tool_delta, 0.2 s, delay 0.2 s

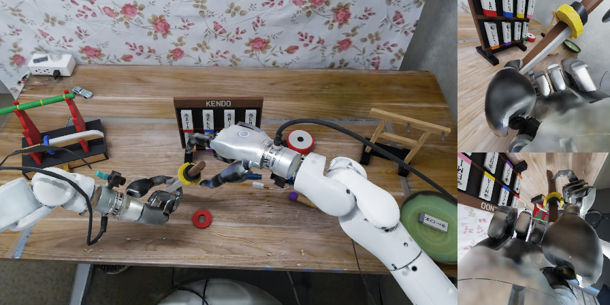R -60 619 398, -76 64 -6, 40 41 -82, 66, tips 23 -121 250, 23 -200 249, 29 -143 144, 51 -138 138, 63 -148 117. L -132 760 436, 61 13 78, 65 47 -59, 11, tips -39 158 226, -39 180 226, -14 157 133, 6 160 130, 24 168 117. Camera 877, 0 82 57, 100 0 0

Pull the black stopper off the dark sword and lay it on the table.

R501500502500500500501t500500500i500500500l500500500 L500500500500500500489i500499500
